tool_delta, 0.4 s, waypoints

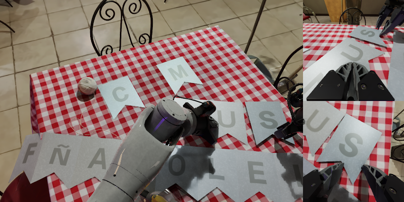R 409 701 395, -14 96 24, 88 1 47, 52. L 200 709 430, 68 63 36, 46 1 -89, 0. Camera 720, 0 81 59, 100 0 0

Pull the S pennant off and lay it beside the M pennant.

R579554511508499469496 L503487471500499499501
